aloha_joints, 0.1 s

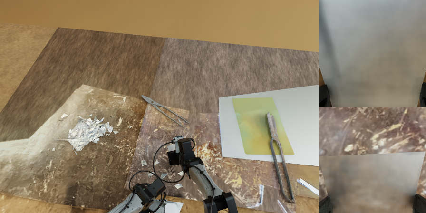R joints 24 100 61 -16 -6 0, 391 -11 59, 48 32 -81, 44 -89 -9, 73. L joints -39 67 38 -66 -2 49, 113 115 39, -4 9 -100, -100 -3 3, 84. Camera -7 16 1099, 54 8 -84, 15 -99 0
[-0.687, 1.173, 0.668, -1.146, -0.041, 0.854, 0.85, 0.412, 1.746, 1.067, -0.278, -0.100, 0.007, 0.74]

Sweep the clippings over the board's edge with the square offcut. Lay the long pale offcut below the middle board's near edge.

[-0.738, 1.183, 0.695, -1.142, -0.039, 0.768, 0.69, 0.438, 1.708, 1.005, -0.140, -0.160, -0.153, 0.55]
